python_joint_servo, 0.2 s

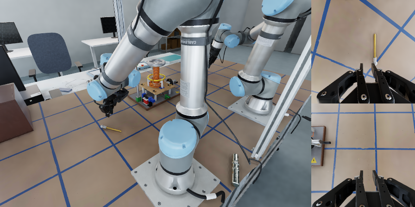R joints 60 -103 133 -135 -82 -30, 440 -426 157, 26 1 -97, 3 -100 0, 29. L joints -69 -93 -132 -34 93 170, 460 420 82, 15 12 -98, -50 87 3, 28. Camera -235 641 579, 66 -52 -54, -63 -78 -1
right.servo_j([1.051, -1.789, 2.319, -2.352, -1.424, -0.523])
right.gripper.move(0.029)
left.servo_j([-1.210, -1.620, -2.304, -0.593, 1.627, 2.975])
left.gripper.move(0.028)

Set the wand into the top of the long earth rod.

right.gripper.move(0.028)
left.servo_j([-1.087, -1.631, -2.229, -0.787, 1.580, 2.995])
